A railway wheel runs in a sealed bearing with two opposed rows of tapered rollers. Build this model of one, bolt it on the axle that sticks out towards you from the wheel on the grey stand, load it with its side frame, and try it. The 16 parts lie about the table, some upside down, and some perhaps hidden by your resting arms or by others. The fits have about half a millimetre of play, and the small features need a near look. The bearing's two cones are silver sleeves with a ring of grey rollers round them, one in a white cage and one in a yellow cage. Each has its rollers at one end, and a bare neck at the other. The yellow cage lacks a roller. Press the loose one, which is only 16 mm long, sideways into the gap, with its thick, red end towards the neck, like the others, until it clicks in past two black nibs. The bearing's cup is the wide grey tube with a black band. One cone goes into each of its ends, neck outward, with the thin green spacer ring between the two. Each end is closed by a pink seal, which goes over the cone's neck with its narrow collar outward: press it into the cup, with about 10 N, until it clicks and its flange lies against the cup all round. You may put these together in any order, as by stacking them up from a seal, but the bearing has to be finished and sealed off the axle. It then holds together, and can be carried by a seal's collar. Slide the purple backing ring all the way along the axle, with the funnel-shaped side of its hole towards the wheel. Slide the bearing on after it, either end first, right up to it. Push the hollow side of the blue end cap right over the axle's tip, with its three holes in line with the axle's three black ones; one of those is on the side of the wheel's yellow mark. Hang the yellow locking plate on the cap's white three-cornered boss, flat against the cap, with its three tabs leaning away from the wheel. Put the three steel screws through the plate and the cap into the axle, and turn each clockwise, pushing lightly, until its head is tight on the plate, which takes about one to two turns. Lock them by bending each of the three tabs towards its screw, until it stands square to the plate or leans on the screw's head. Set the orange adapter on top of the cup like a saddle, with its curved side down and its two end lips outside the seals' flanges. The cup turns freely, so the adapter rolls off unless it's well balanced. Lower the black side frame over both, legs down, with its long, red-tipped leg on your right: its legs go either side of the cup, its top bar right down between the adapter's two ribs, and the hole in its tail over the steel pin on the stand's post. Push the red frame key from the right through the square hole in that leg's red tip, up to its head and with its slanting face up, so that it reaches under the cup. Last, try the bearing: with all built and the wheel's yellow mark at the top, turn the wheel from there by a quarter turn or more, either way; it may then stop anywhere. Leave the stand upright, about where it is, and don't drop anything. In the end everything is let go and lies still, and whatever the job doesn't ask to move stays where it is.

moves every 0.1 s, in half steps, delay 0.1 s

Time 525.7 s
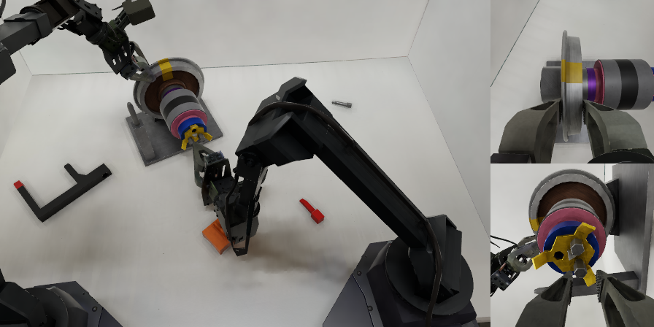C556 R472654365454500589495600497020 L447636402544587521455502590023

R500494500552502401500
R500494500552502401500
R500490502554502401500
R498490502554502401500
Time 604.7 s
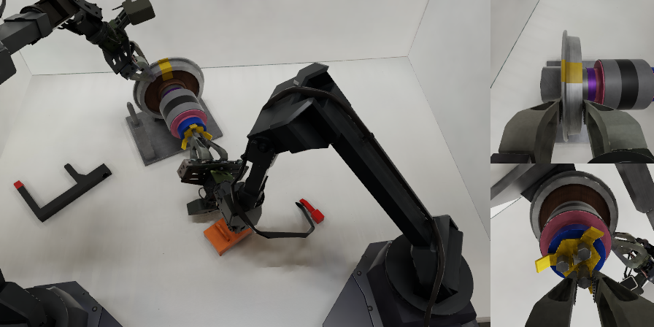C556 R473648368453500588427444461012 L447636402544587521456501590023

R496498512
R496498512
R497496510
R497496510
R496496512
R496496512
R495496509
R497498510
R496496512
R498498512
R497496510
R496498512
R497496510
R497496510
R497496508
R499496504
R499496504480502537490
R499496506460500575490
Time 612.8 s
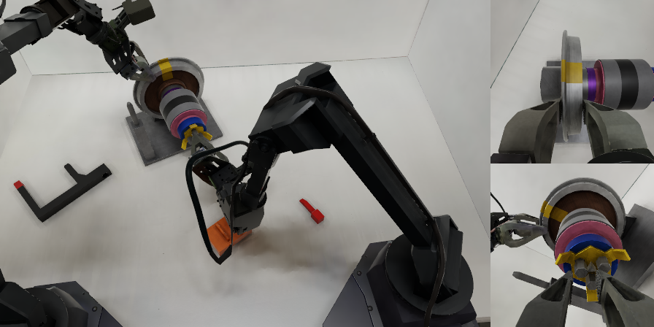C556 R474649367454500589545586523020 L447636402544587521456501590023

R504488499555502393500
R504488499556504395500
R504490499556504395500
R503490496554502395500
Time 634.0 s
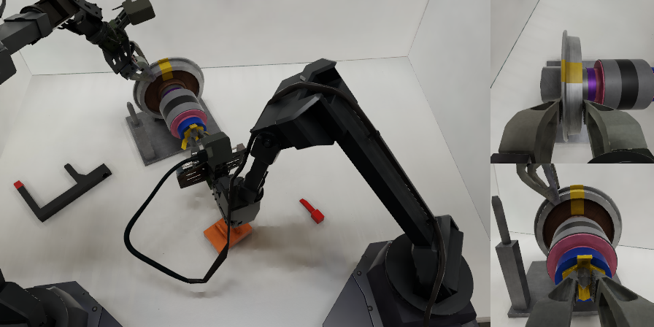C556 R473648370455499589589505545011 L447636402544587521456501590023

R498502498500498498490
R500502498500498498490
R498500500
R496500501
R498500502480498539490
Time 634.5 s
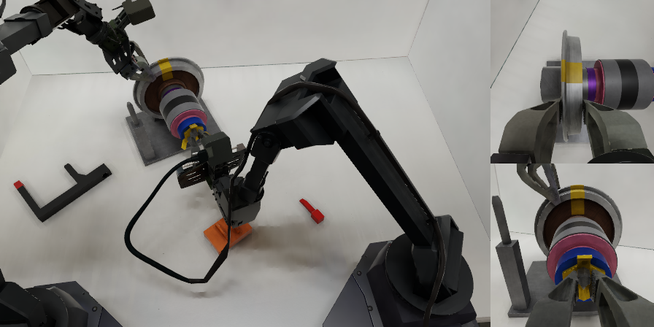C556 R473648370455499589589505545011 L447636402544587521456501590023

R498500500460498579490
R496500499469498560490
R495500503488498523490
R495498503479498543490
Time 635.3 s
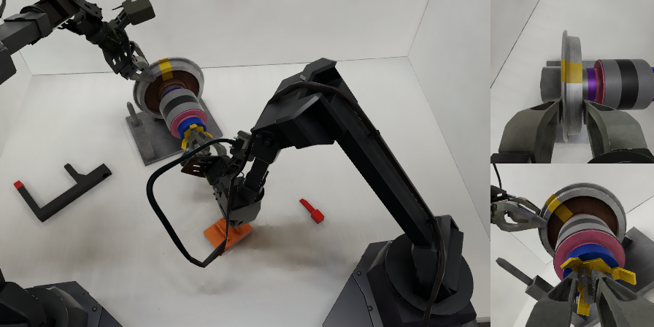C556 R473648370455500589562573531011 L447636402544587521456501590023

R496498501
R496498501
R494498501
R494498501
R496498501
R494498501
R496498501
R495498503
R496498501
R494498501
R496498501
R496498501
R494498501
R494498501482498536490
R494498501465496572490
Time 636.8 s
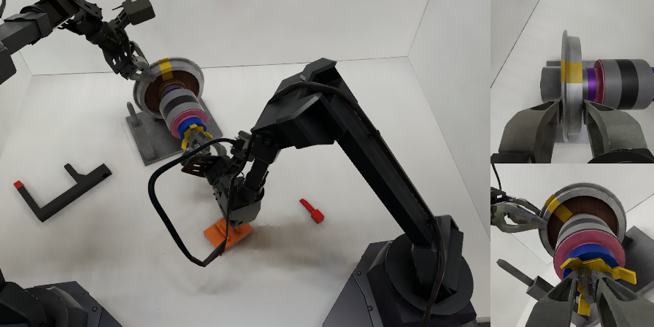C556 R473648370455500589558576529011 L447636402544587521456501590023

R494498501456496590490
R494500501454496592490
R494498499473496559490
R492498501490498523490
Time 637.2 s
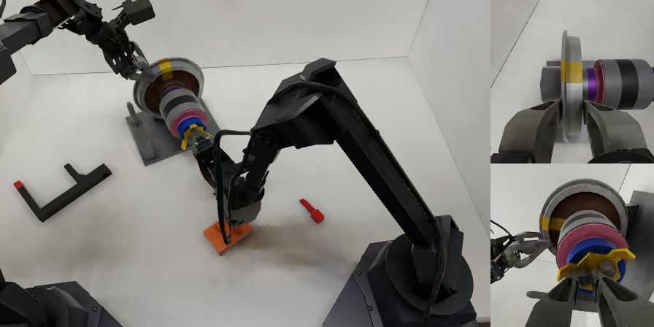C556 R473648370456501590510599504011 L447636402544587521456501590023

R494498501
R494498501
R494498501
R494498501
R494496501
R494496501
R494496501
R494498501
R494496501
R494496501
R496498501
R494496501
R494496501
R494496501
R494496501
R494496501484498536490
R494498501465498572490
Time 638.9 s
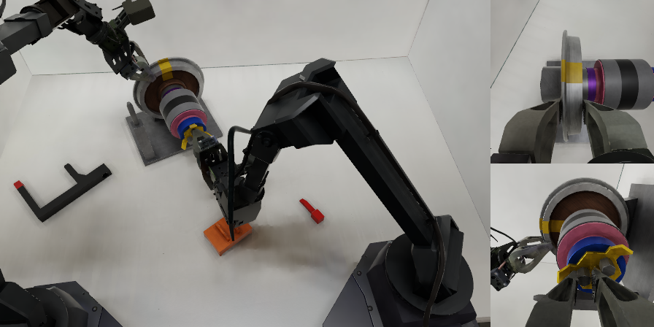C556 R473648370455501589501600500011 L447636402544587521456501590023

R494498501456496590490
R494496501453498596490
R496496501471498560490
R494496501490500525490
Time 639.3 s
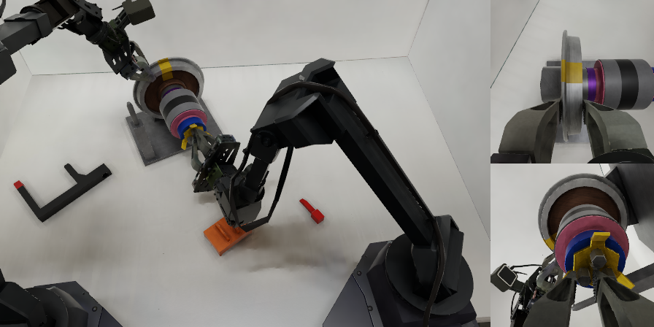C556 R473648370455502589452584474013 L447636402544587521456501590023

R496496501499500506490
R496496501
R494494501
R496496501
R494494501
R494494501
R494494499
R494494499
R494494499
R494494499
R496494501
R494494499
R494494499
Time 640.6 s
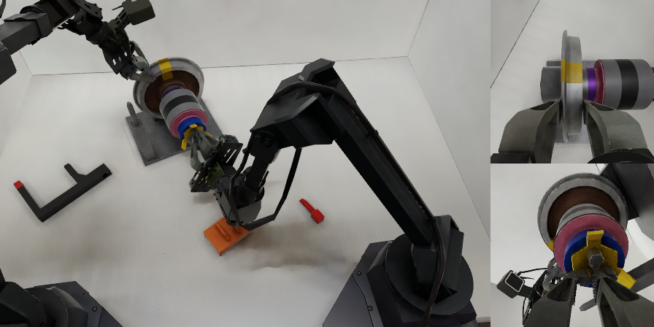C556 R473648370455502589447580472013 L447636402544587521456501590023

R496496501
R496494501
R494496499
R496494501
R494494499
R494494499
R494494499
R496494501
R498498500
R498500498
R500500500502500502514
R500500500502500500507
hold
R504502499
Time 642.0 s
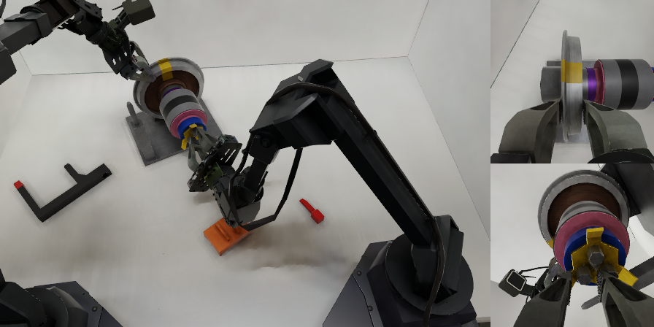C556 R472648370454500589446579472021 L447636402544587521456501590023

R504504499
R504504499
R504502499
R505500495
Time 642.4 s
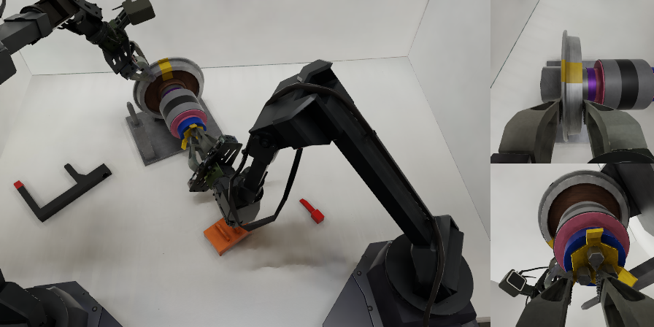C556 R472648370455500589446579472020 L447636402544587521456501590023

R508502489
R507502483
R509504479
R509502479
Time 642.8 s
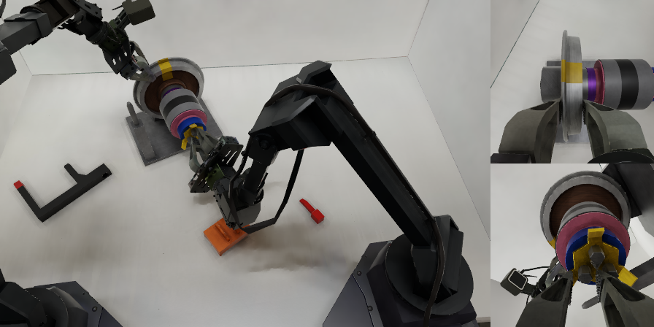C556 R473648369455500589446580473020 L447636402544587521456501590023

R506500485
R505500491
R503500494
R503498494
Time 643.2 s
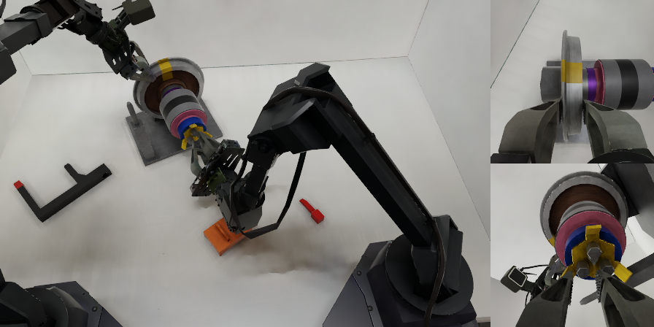C556 R474648367455500589447580473020 L447636402544587521456501590023

R503498496
R503500494
R501498496
hold
hold
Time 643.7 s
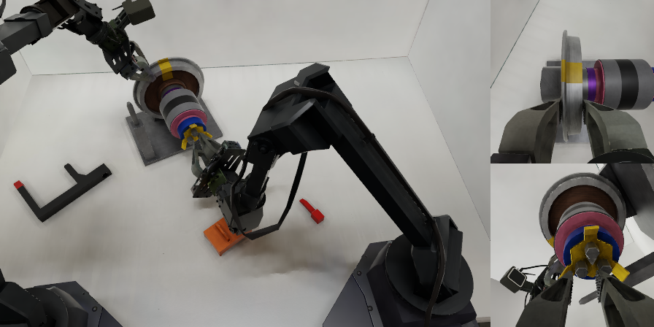C556 R474649367455501589447580473020 L447636402544587521456501590023

R500496500
R498494500
R498496500
hold
hold
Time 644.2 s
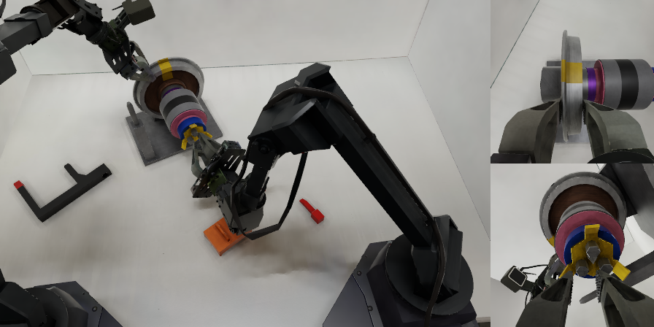C556 R474648367455500589447580473019 L447636402544587521456501590023

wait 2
R500500500500498502540
R502500500502498502540
R502500500517500468535
R504504501534502434515
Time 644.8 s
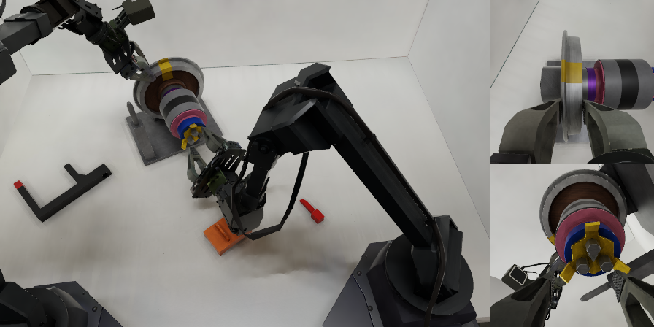C556 R474648366454500589448582474058 L447636402544587521456501590023

R504506501543502416505
R504506503544504414500
R498502510527502445500
R498502516512502477500
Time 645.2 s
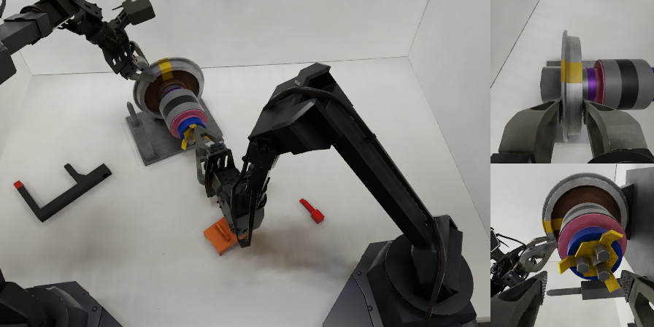C556 R474648366454500589497600499067 L447636402544587521456501590023

R497502518503500494500
R494500523
R492500523
R493500521
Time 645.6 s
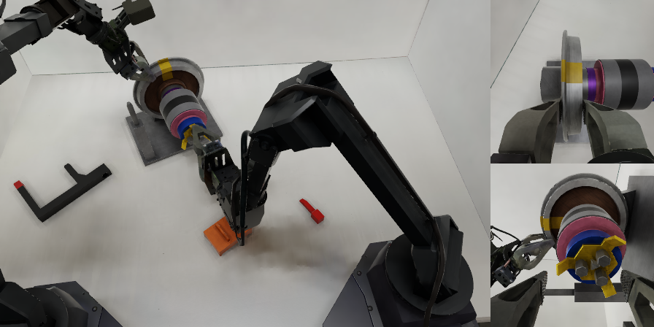C556 R473649368453500588499600499067 L447636402544587521456501590023

R496500516
R498502512
R497502508
R497504508
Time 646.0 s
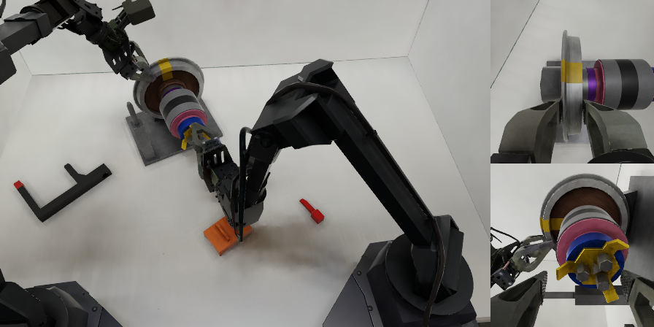C556 R473648369453500588499600499067 L447636402544587521456501590023

R497502508
R501506506
R501504504
R500506502
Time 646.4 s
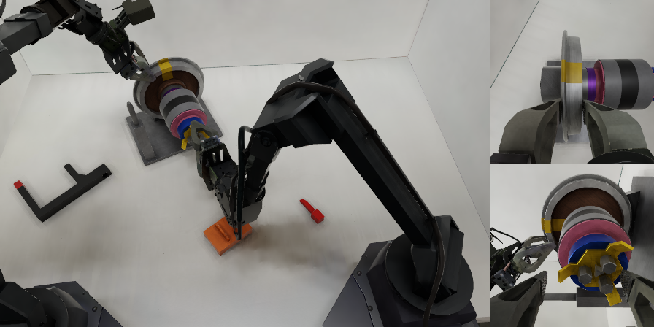C556 R472648370454499589498600500067 L447636402544587521456501590023

R500504502
R500504500
hold
hold
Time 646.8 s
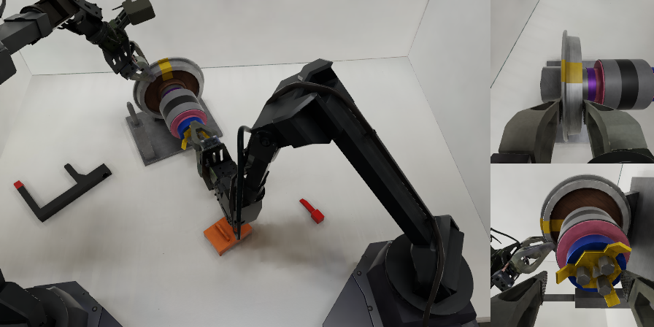C556 R472648370454499589499600500067 L447636402544587521456501590023

hold
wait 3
R500500500500500500476
R500500498500500500476
R503502496500500500487
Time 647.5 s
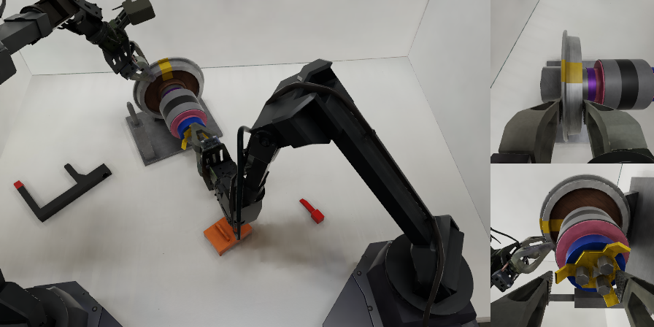C556 R472649370454499589499600500051 L447636402544587521456501590023

R503504496
R503504494
R505504497
R503506496
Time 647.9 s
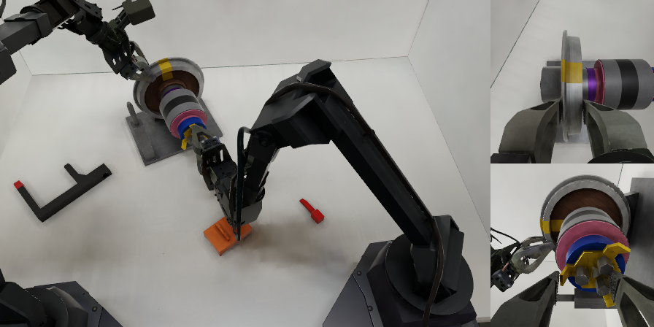C556 R473649370454499589499600501044 L447636402544587521456501590023

R503506496
R503504496498500500487
R503504496498500500487
R501502496498500502493
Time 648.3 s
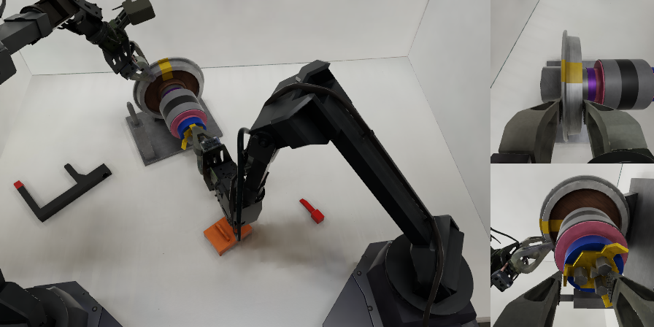C556 R473649370454499589499600500036 L447636402544587521456501590023

R503498496
R501498496
hold
hold
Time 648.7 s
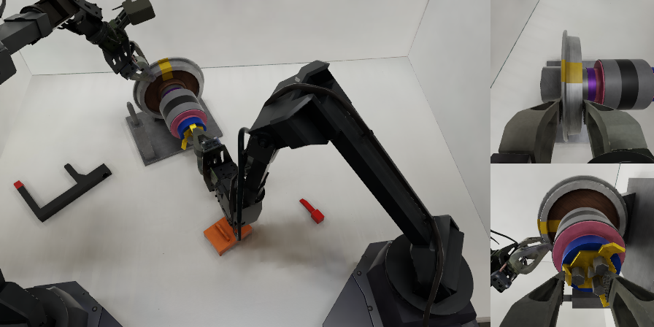C556 R473650370454500589499600500033 L447636402544587521456501590023

hold
R498496498
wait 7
R503500494500500500536
R506502487500500498536
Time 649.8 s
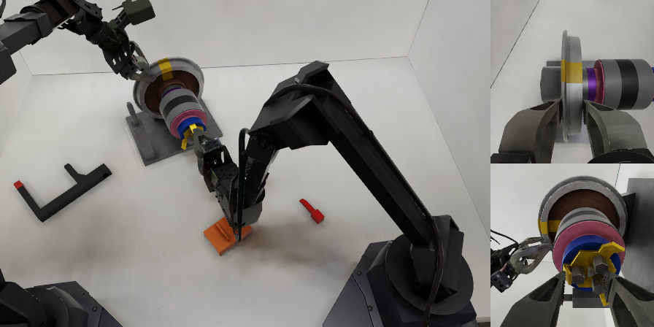C556 R473649369454499589498600500039 L447636402544587521456501590023

R512510486500500500522
R516518488
R520526499
R519532505
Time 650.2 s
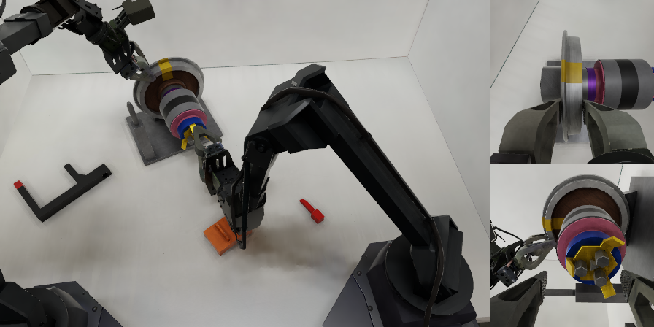C556 R474650367454497589497600501067 L447636402544587521456501590023

R513526506
R511520508516504460500
R511516508534506424500
R511516508545506406500
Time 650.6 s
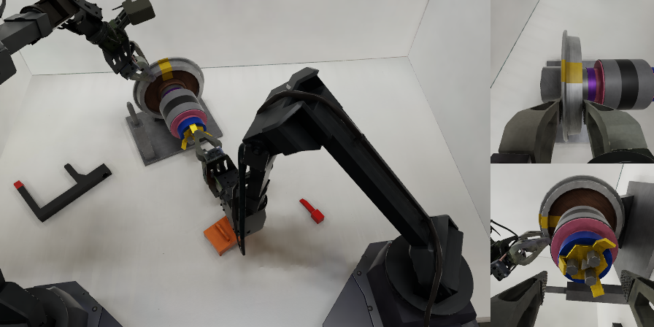C556 R475651367453497588518598513067 L447636402544587521456501590023

R511514508545506404500
R509514507545506404500
R509512509545506404500
R506512513527506439500
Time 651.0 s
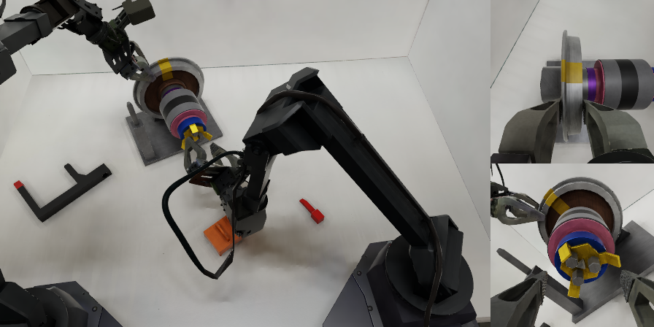C556 R475652367453498588564567536067 L447636402544587521456501590023

R503508519510504475500
R503508523501504494500
R500506526
R498506526
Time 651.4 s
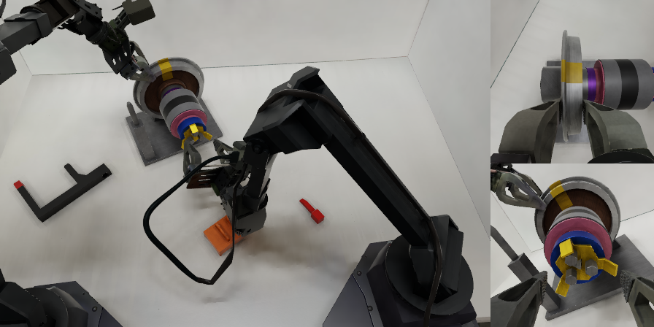C556 R475652368453498588576551541067 L447636402544587521456501590023

R497508522
R499508520
R500510516
R502510514
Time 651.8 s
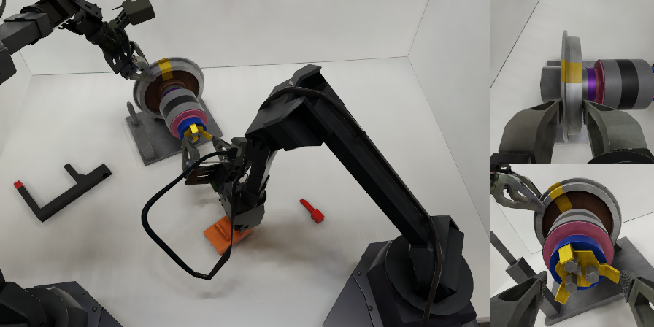C556 R475652369453498588575551541067 L447636402544587521456501590023

R502510512
R502510512
R500510512
R502510512
R501506508
R501504504
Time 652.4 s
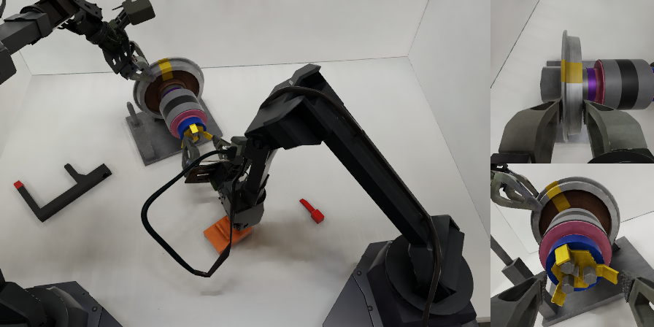C556 R475653371454498589576551540067 L447636402544587521456501590023

hold
hold
hold
R502502500498500500476
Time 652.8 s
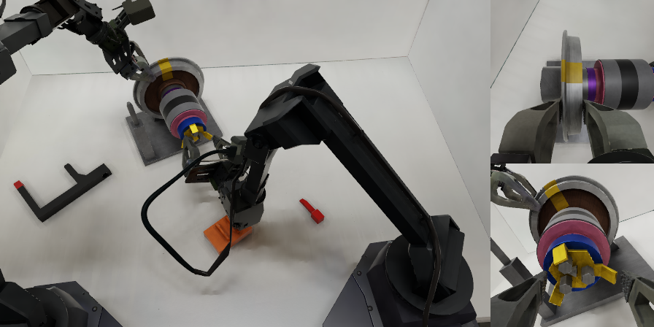C556 R475653371454499589576551540067 L447636402544587521456501590023

R502500500500500500476
R500498498500500500487
R501498494
R501498494
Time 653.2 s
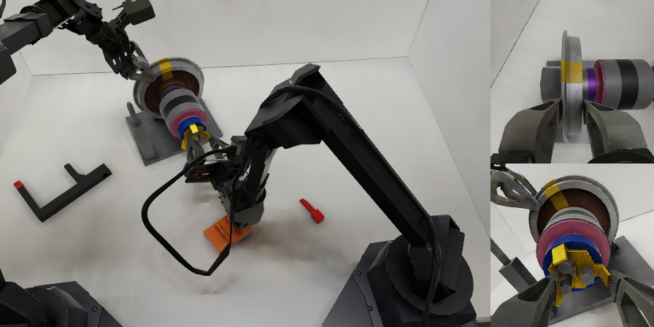C556 R475653371454499589576551540045 L447636402544587521456501590023

R501498494
R501498494
R501498496
R499498494500498500487
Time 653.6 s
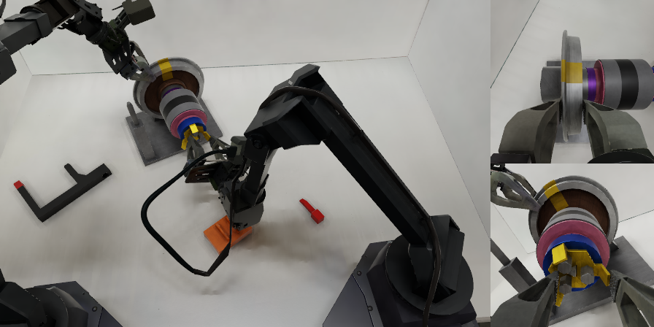C556 R475653371454499589576551540045 L447636402544587521456501590023

R499498494500498500487
R501500496498500500492
hold
hold
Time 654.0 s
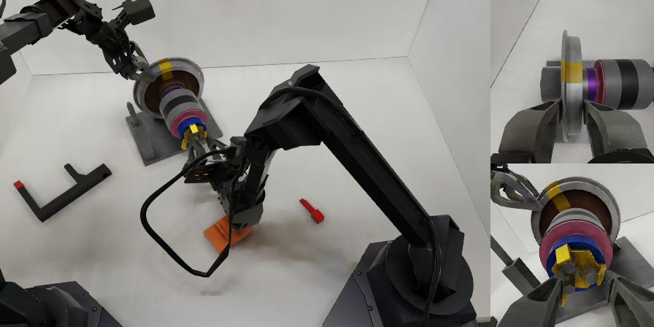C556 R474652371454498589576551540035 L447636402544587521456501590023

hold
hold
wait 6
R501498494500500500535
R504498486500500500535
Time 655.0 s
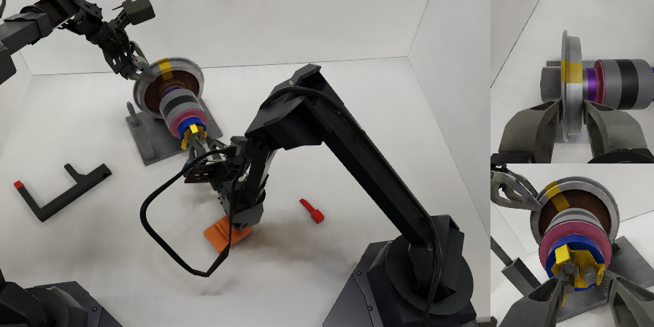C556 R475653370454499589576551540040 L447636402544587521456501590023

R495498477502498500521
R486496472
R479496477
R478500483
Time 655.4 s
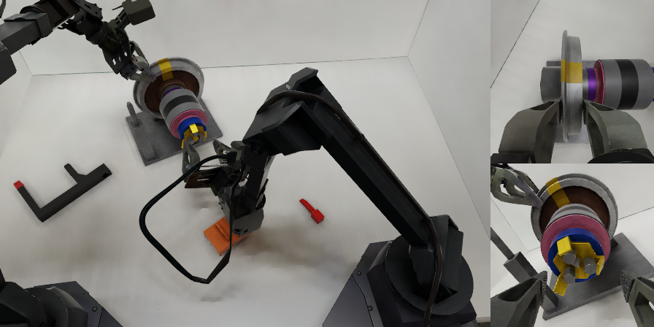C556 R474653367454500589577550540067 L447636402544587521456501590023

R485504490
R486500496519500467500
R490502500537502429500
R490502498548502412500
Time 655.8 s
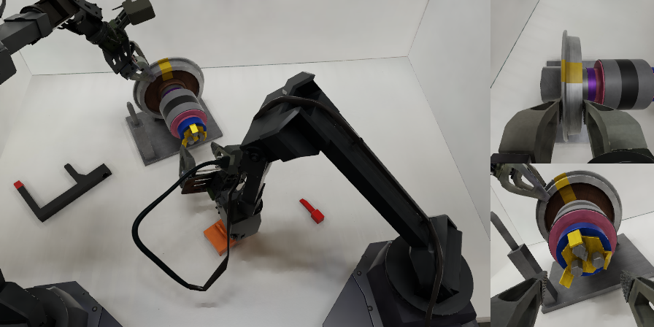C556 R474653366454500589583536543067 L447636402544587521456501590023

R488498498550500409500
R490498500550500409500
R490498500550500411500
R487498504530500446500
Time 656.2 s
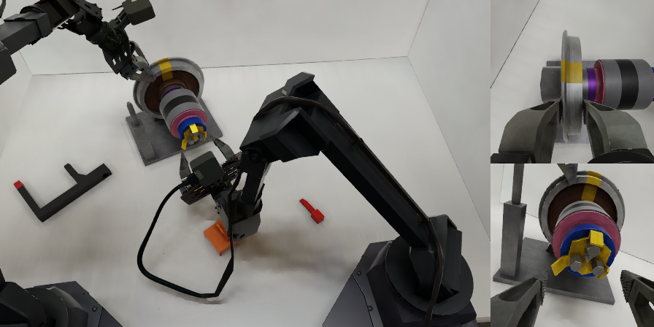C556 R474653366454500589584468544067 L447636402544587521456501590023

R487498508513500480500
R484498514
R485498518
R487500518
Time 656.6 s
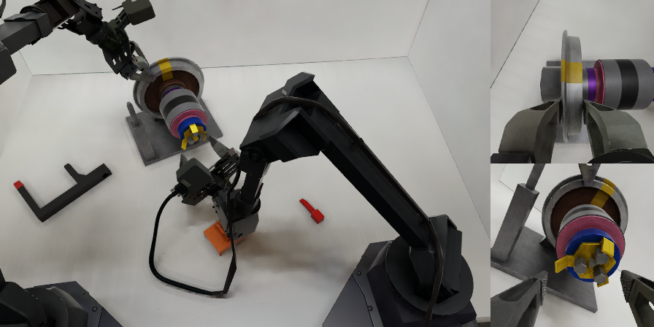C556 R472653366453500588576450541067 L447636402544587521456501590023

R489500517
R489500517
R492500513
R493502507
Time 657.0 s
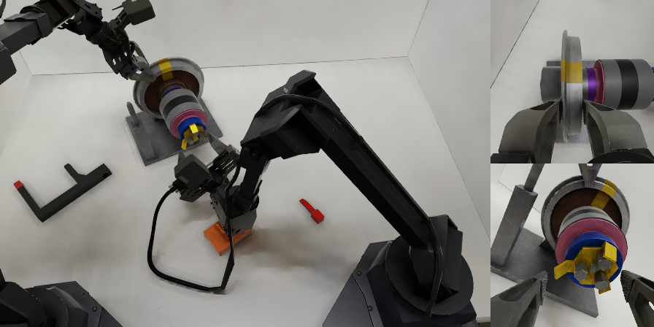C556 R471653368453500588576450541067 L447636402544587521456501590023

R495502507
R493500505
R495500507
R495500505
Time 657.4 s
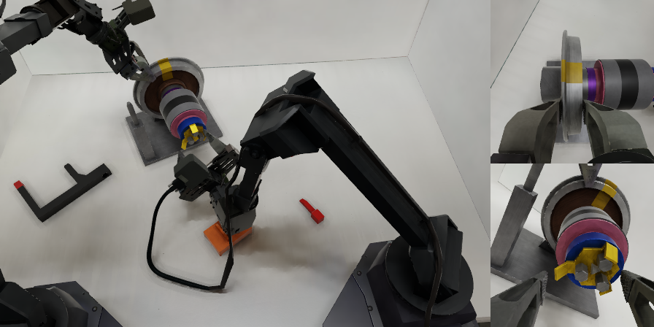C556 R471653368453500588577450541067 L447636402544587521456501590023

R497498504
hold
hold
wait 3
R500500498500500500476
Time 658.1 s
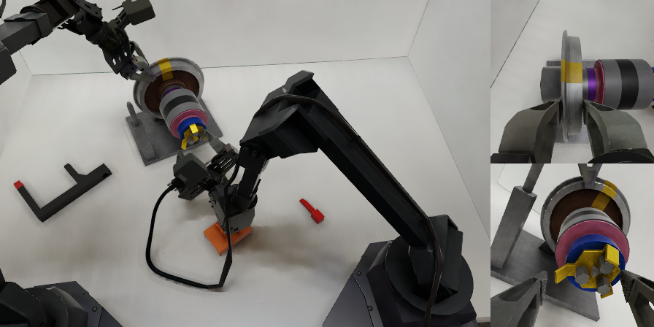C556 R470653369453499588577450540067 L447636402544587521456501590023

R500500498500500500476
R502500498500500500487
R503500496
R507502497
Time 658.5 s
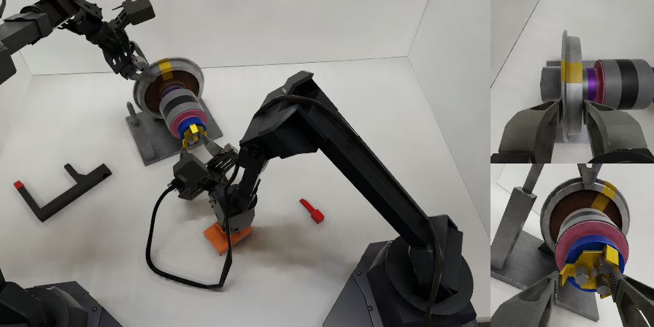C556 R471653369453499588577450540045 L447636402544587521456501590023

R507500497
R505500497
R507500497
R507500497498500500487
R505498497498500502487
R504500499498500500492
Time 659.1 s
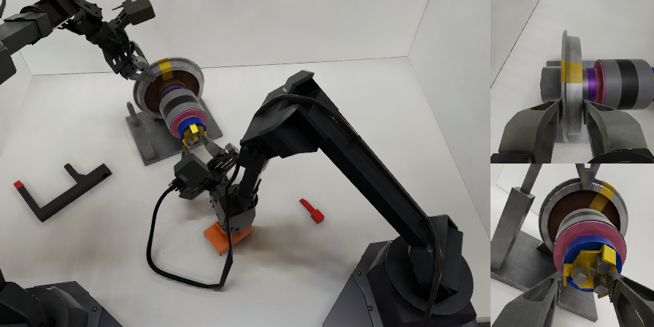C556 R471652369454498589577450540037 L447636402544587521456501590023

hold
hold
hold
hold
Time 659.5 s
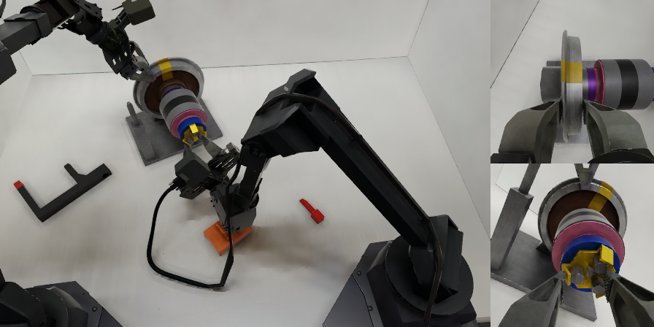C556 R471652369453499588577451540034 L447636402544587521456501590023

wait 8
R503502494500500500535
R506500489500500500535
R505498491502500502522
R503492490
